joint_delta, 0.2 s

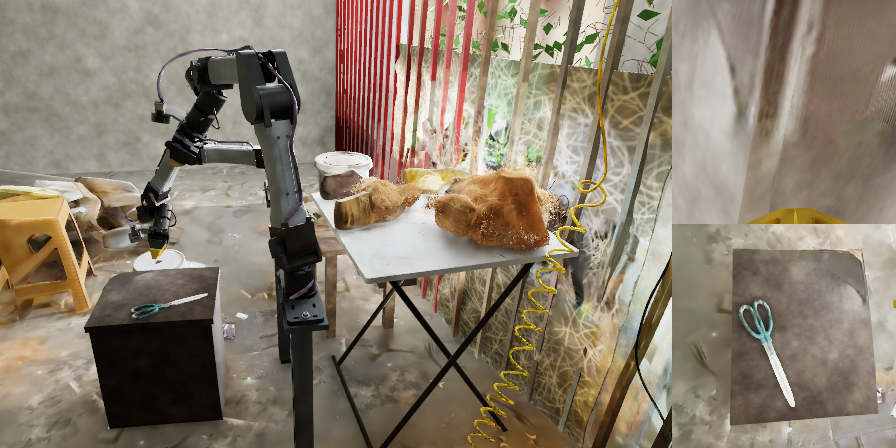R joints 115 105 99 -55 -26 -58, -253 64 882, -58 21 -79, 7 98 20, 94. L joints 151 183 128 -52 -46 -42, -425 408 432, -17 -73 -66, -18 69 -71, 0. Camera -82 -1117 1191, 17 90 -40, 98 -18 1

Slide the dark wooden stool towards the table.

L517619641468468504500
